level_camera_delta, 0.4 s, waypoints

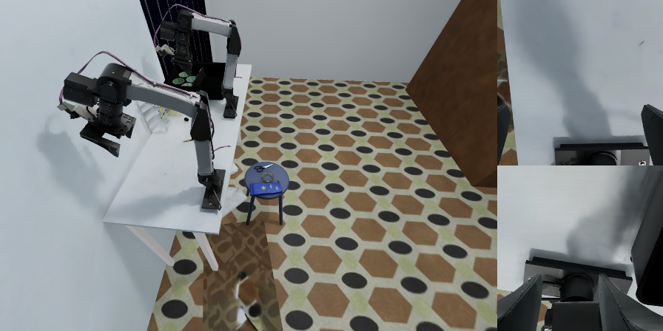R -326 580 1121, -27 96 -3, -13 -1 99, 37. L -434 516 513, -50 87 4, 10 1 100, 87. Camera 846, 0 78 63, 100 0 0

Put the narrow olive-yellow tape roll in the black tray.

R607573405508469478499
